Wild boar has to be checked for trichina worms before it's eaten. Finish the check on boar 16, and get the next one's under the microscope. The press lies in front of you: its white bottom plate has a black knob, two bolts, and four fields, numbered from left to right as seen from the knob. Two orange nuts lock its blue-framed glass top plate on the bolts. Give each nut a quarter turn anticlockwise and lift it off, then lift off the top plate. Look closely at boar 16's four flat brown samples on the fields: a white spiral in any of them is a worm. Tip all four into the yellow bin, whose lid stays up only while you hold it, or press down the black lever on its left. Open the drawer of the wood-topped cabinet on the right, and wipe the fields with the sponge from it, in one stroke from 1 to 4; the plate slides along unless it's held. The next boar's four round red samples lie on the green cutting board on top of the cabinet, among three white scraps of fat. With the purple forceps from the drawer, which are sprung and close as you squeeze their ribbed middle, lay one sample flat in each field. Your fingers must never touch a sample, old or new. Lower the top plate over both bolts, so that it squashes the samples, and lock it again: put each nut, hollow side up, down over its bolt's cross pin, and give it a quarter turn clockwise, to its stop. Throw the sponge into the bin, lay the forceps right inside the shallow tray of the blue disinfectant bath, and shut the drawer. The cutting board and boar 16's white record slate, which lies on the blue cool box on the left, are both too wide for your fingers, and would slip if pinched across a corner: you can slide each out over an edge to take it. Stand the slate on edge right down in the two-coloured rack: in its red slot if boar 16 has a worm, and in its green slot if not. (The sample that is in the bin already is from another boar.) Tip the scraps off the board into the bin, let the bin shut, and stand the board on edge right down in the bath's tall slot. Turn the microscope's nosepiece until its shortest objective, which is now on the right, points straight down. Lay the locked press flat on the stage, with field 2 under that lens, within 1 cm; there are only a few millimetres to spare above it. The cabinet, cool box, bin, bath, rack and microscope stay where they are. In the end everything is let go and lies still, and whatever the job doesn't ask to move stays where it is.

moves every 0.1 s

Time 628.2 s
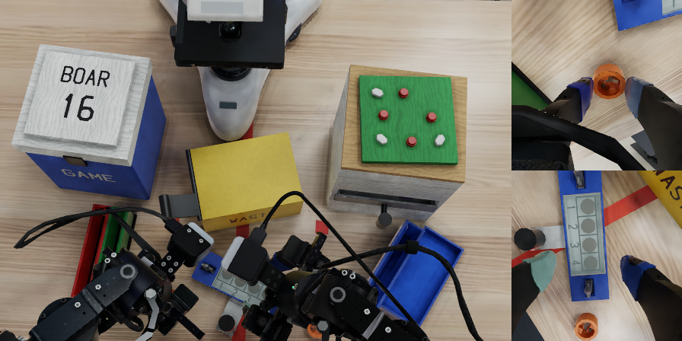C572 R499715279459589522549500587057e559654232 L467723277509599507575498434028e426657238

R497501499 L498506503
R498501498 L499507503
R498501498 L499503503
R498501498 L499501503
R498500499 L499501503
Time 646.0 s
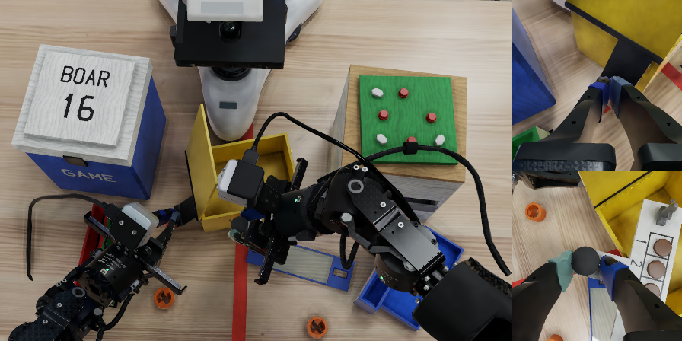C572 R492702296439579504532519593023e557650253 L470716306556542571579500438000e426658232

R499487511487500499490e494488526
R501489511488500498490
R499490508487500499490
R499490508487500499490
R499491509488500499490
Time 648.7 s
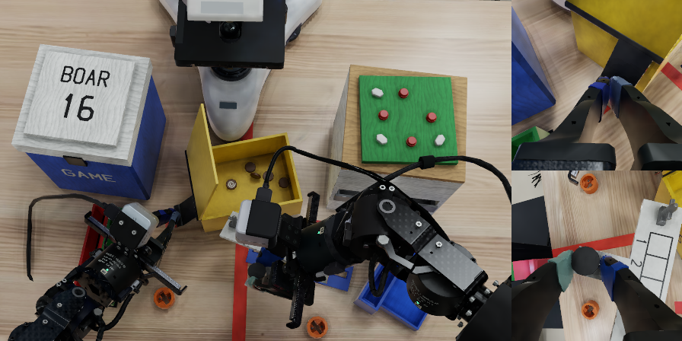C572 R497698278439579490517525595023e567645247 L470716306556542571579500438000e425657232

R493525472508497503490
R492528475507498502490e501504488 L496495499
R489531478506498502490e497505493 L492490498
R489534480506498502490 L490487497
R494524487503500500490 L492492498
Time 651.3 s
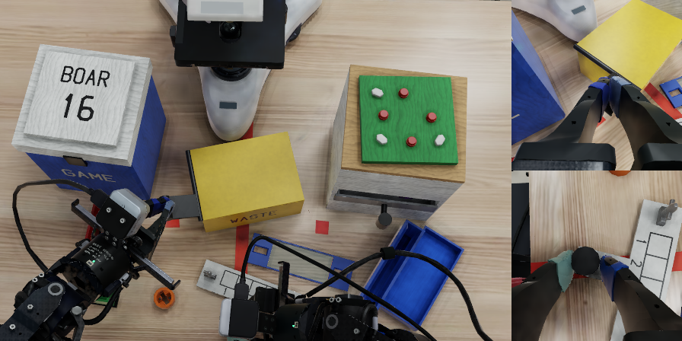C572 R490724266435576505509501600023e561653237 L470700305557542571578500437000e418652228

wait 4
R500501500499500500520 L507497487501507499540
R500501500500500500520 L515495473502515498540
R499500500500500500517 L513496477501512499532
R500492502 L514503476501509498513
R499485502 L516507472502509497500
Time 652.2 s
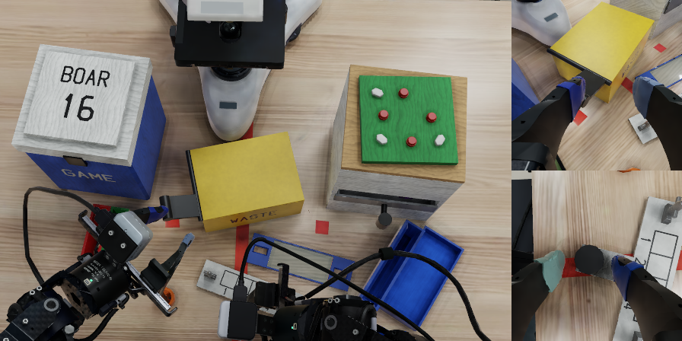C572 R489723265435576504508502600042e561653237 L475699296568537563567501426042e415649226

R498482502 L515511468501509497500
R514483507501505500500 L513515468500508497500
R526481511501509500500 L514516468501507497500
R533481514501512499500 L515519465501507497500
R520487510501508500500 L510512477500504498500
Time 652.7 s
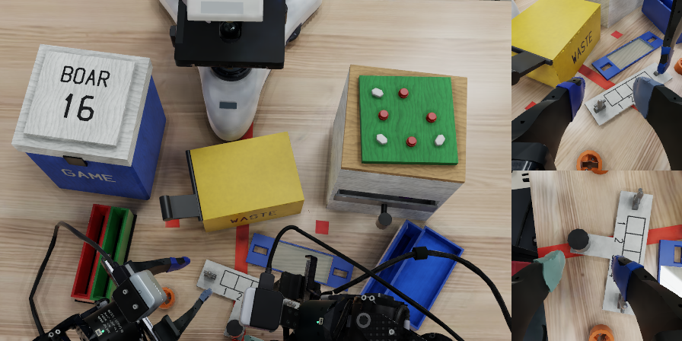C572 R497714268436576511519502598042e568647234 L481705281578533554557500418042e417650223

R518489510501507500500 L509513479500504498500
R522487513501510500500 L512513475502505497500
R529486517502513499500 L515518467501506497500
R518490511501508500500 L509512478500504498500
R515493511501510501500 L511517482501507497500
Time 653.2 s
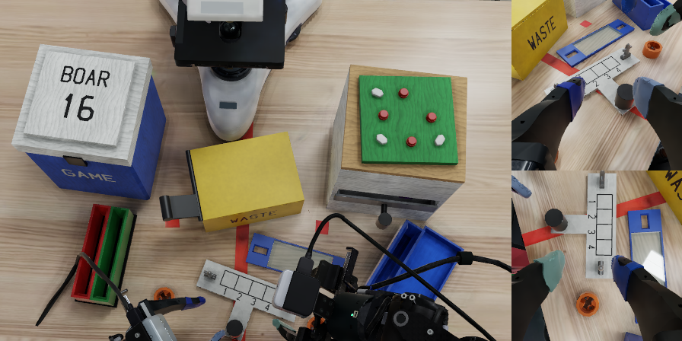C572 R507709272438576521534501594042e574641231 L485711269583528548550500413042e420653222

R518492515501516501500 L516522483503511496500
R517495511501512500500 L513519488501509498500
R517495512502512500500 L504508497500503499500
R520494516502517500500
R525494520502520500500
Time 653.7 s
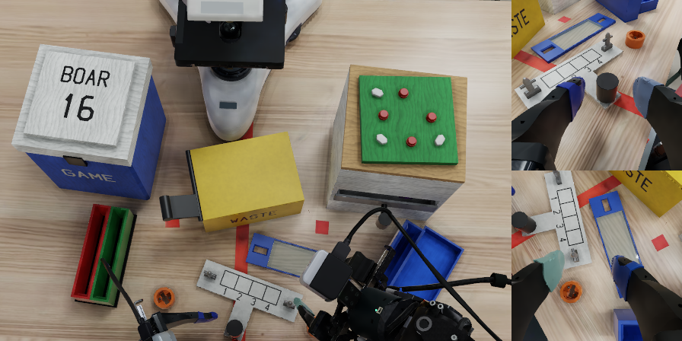C572 R515707278445575538557500582042e576637228 L488717265588525541543501410042e425656224

R524494519501519501500
R525495519501519500500
R526495520502520500500
R525494520502520500500
R525494519502519500500
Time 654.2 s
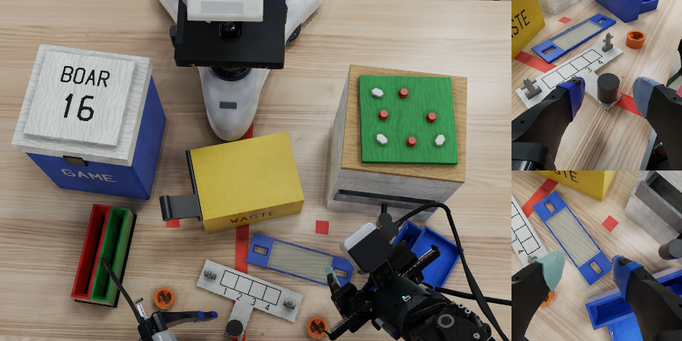C572 R527705287460574555582501558042e577635225 L488717266588525541542501409042e425657225

R525493520502519500500
R525494519502519500500e498503493
R516495513502512500500e498503494
R513497510501510500500
R513497510501511500500
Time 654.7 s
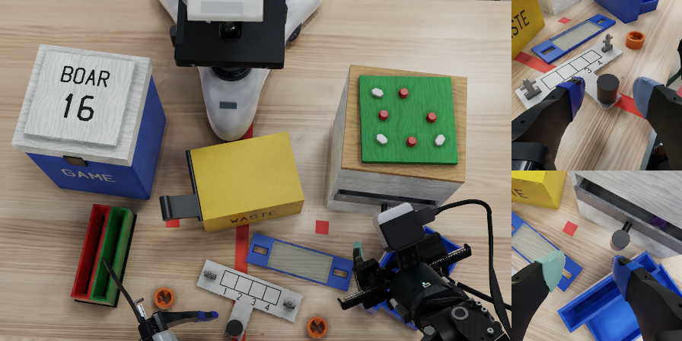C572 R536703293475573564593499537042e577635223 L489716266588524541542501409042e425657225

R514496512501512500500
R510497508501509501500
R507500507501507501500
R506503507501507500500
R504503508501508500500
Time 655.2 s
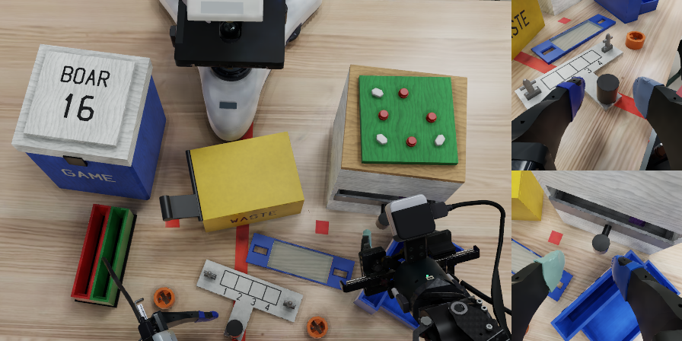C572 R539703296483572567597500524042e576637223 L489716266588524541542501409042e425657225

R505503508501508500500
R505503508501507500500
R506504508501507500500
R505501506501504500500
R503499504
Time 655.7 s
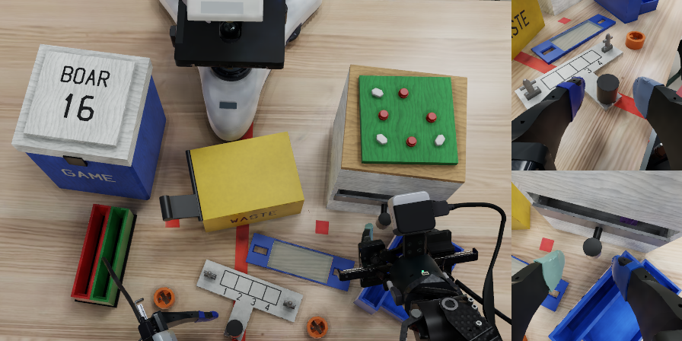C572 R541705297489572569599501516042e574640223 L489716266588524541542501409042e425657225

R503498504
R502498504
R502498503
R502499503
R502499502
R502499502
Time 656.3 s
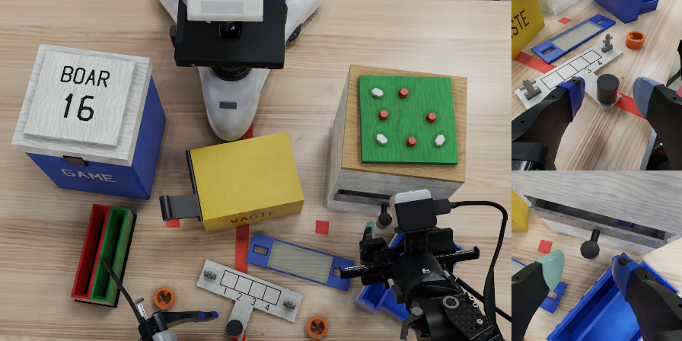C572 R541705298489572569599500515042e574640223 L489716266588524541542501409042e426657225

hold
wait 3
R500504503 L503503501
R500507505 L505506503
R498510505 L506508503
R496510502 L504508502
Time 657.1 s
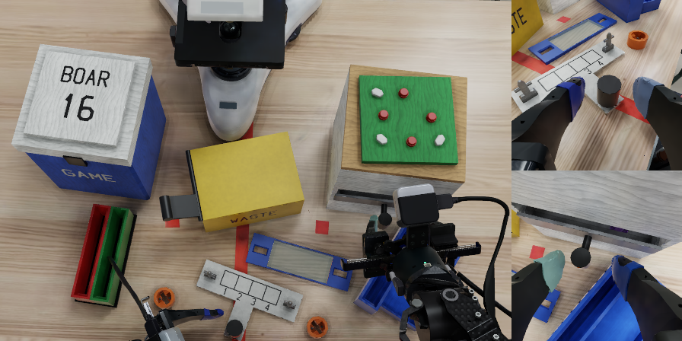C572 R543707300491572569599500513042e572642224 L490719266588524541543500410042e428658226

R496509501 L503508501
R496508501 L503507501
R496508501 L503507502
R496509501 L503507502
R496507501 L502505501
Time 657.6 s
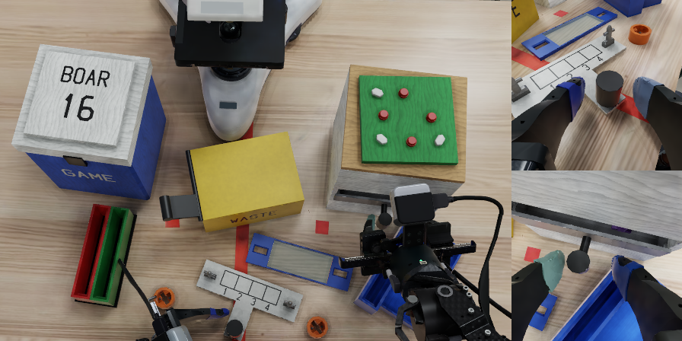C572 R543710302491572569599500513042e571644225 L492722267588524541543500410042e432660228

R496504500500499500460 L500503500500500500460
R496501499500498501460 L500501500500500500460
R497501499500499500472 L500501500500500501472
R500501499500499500482 L500500500500500501479
R500501499500500500482 L500501499500500501479
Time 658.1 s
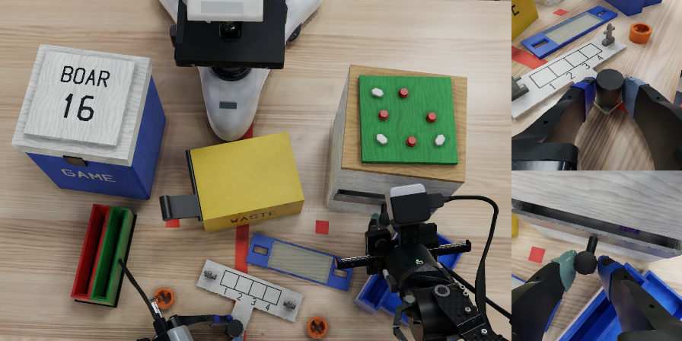C572 R541711302489571569599501514019e570645225 L492722267588524541543500410023e432661228

R500501499500500500482 L500501499500500501479
hold
hold
hold
hold
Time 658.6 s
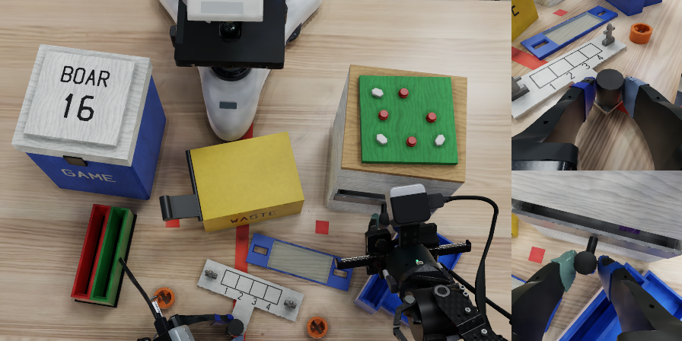C572 R541711302489571569599501514019e570645225 L492722267588524541543500410023e432661228

R499500491
R498500483
R496501470
R496501462
R497502470
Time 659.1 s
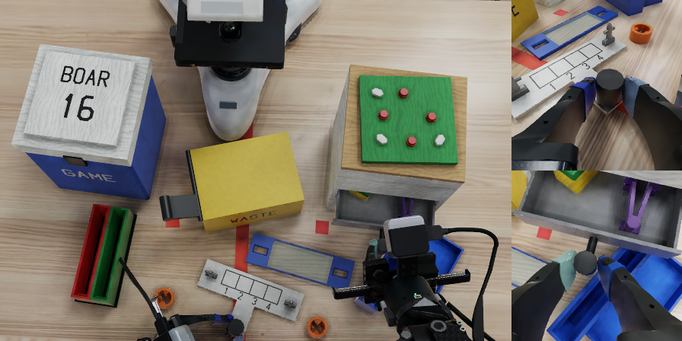C572 R540711292490570571599501514019e572642220 L492722267588524541543500410023e432661228

R497502471
R496501471
R497502470
R497501482e499496487
R498501484e498497487
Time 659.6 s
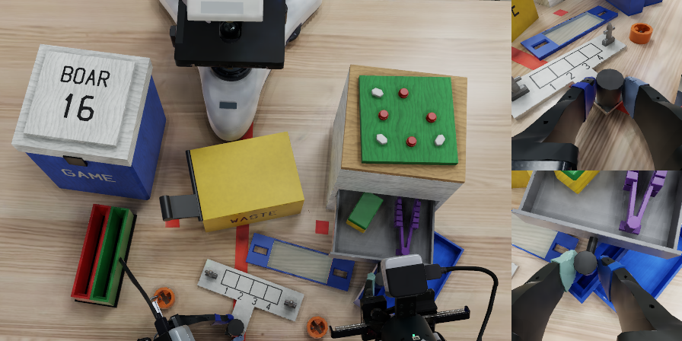C572 R539711281489570570599500515019e572639214 L492722267588524542543500410023e432661228

R499500485
R498500485
R498500488
R498500490
R498501490
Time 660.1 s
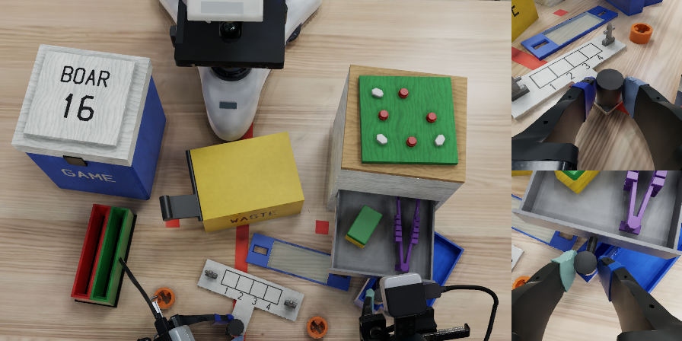C572 R538711276489570570599500515019e572637211 L492722267588524542543500410023e432661228

R498501490
R498500490e496499489
R498500491e495499489
R499501494
R499500497
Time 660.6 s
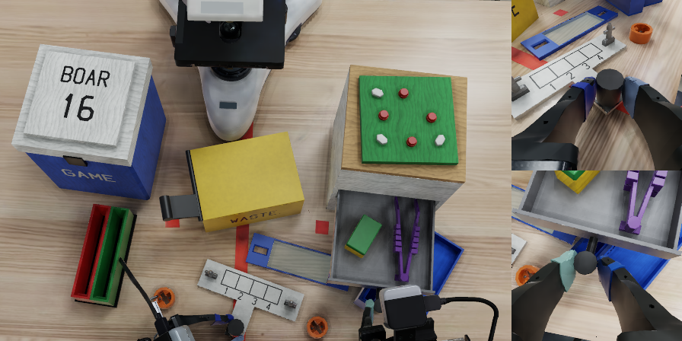C572 R538711273489570570599500515019e571637208 L492722267588524542543500410023e432661228

R498500498
R498500499
hold
hold
hold
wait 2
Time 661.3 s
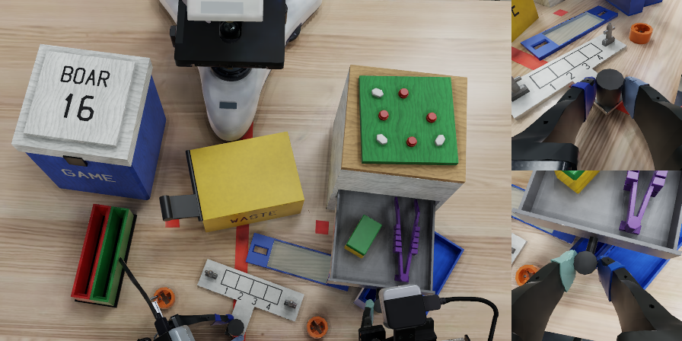C572 R538711273489571570599500515019e571637208 L492722267588524542543500410023e432661228

hold
hold
R500501499500500500520
R500501499500500500520
R500499500500500500516
R500498502
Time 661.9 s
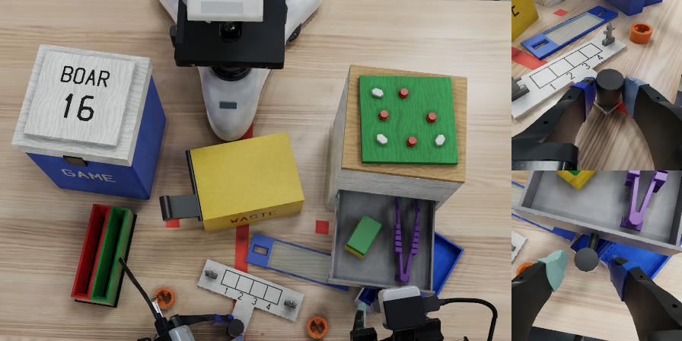C572 R538711273490572569599500515037e571636208 L492722267588524542543500410023e432661228

hold
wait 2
R501488499
R501477497
R500481501496506501505
R500491504492513502505
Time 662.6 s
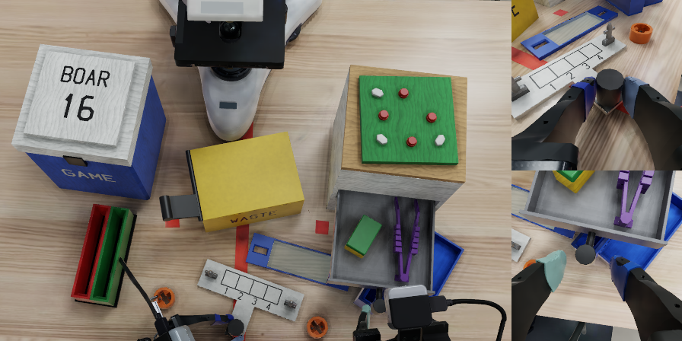C572 R539707271494575566600501508040e572634207 L492722267588524542543500410023e432661228

R499494507491516502500e486514491
R498494508491516503500e482519490
R499494509491517503500
R500494510491517502500
R495490523492515502500
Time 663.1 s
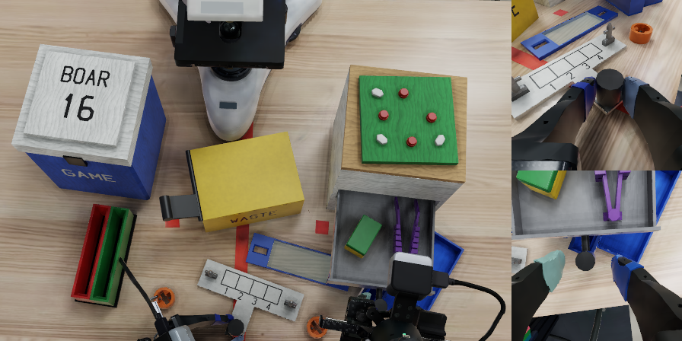C572 R538706273508587548598502480042e564643206 L492722267588524542543500410023e432661228

R492488532492516504500
R494487532497512503500e463534518
R495489527497510502500e469526524
R495494521494508502500
R494492525496507502500
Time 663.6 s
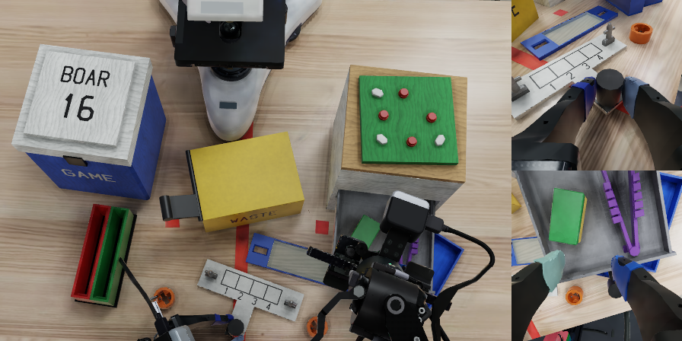C572 R535701286512592537593503462042e548658216 L492722267588524542543500410023e432661228

R497494520497506501500e479513525
R496496514498505501500e478510516
R497500510497505501500
R498502509496505501500
R499503509496505501500
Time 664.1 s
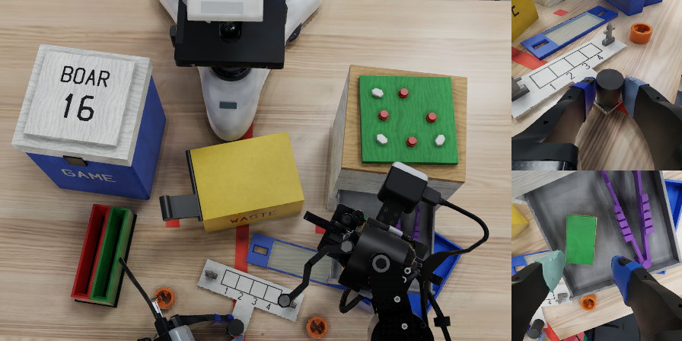C572 R534700291514594530589502454042e541662225 L492722267588524542543500410023e432661228

R499503508497505501500e474505510
R498503507497505500500e469505509
R496504506496506502500
R499502506497504501500
R501500504
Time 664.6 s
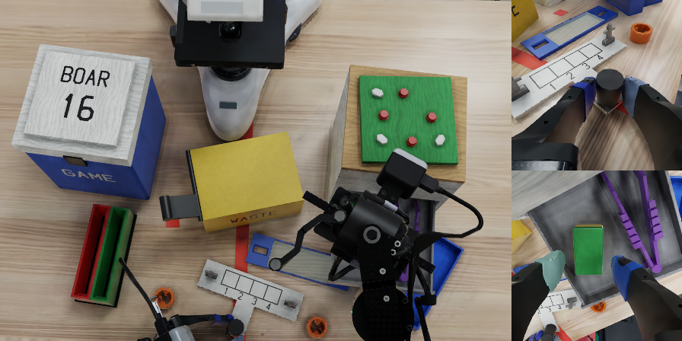C572 R534701294515596524585500447042e533663229 L492722267588524542543501410023e432661228

Re489500500
Re490500498
hold
hold
hold
R501504499
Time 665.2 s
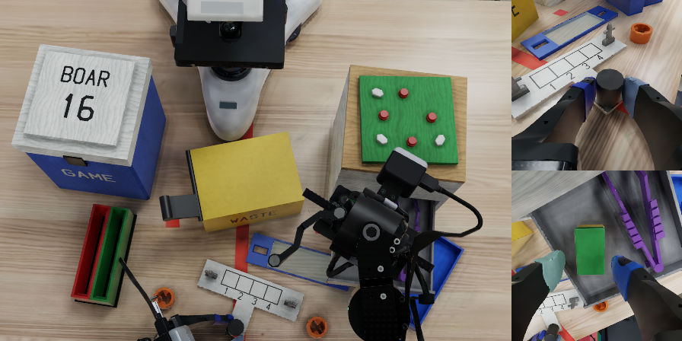C572 R534701295515596524584500446042e531663230 L492722267588524542543501410023e432661228

R503507499
R502509499
R500509498e490500496
R499507498e489500496
R498507498
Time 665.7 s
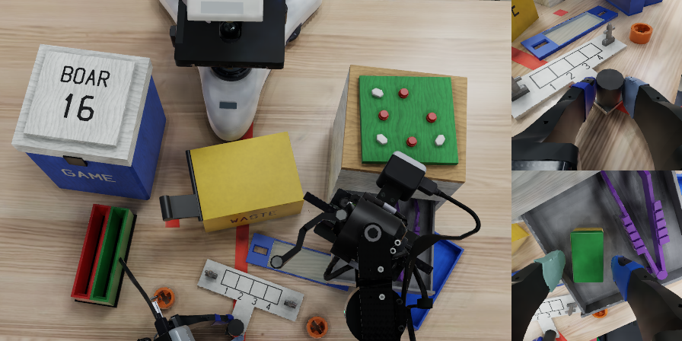C572 R534705295515596525584501446042e529663229 L492722267588524542543501410023e432661228

R500508499
R500507499
R498505499500500501460
R499502499500500501460
R499501499500500501472
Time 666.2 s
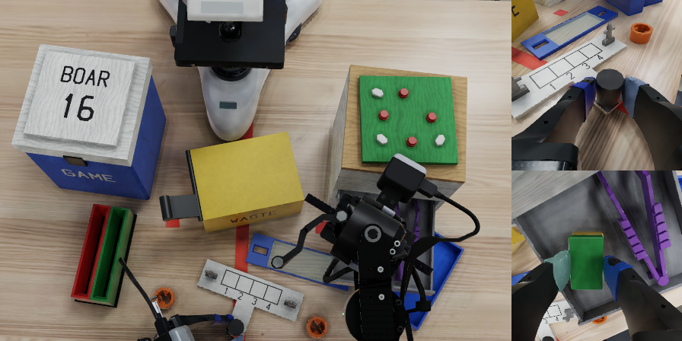C572 R535706295516596525584500446028e528663228 L492722267588524542543501410023e432661228

R499501498499500501473
R498501498499500500473
hold
R498501499
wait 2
R500497500
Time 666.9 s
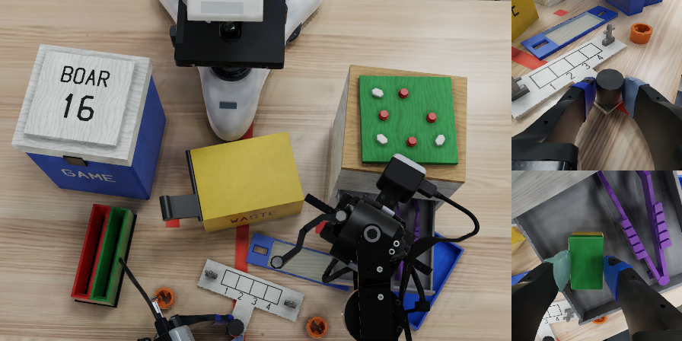C572 R534706295516596525584500446028e528663228 L492722267588524542543501410023e432661228

R500492500
R499485501
R501479502
R489480499503494499490
R474484494504487499490
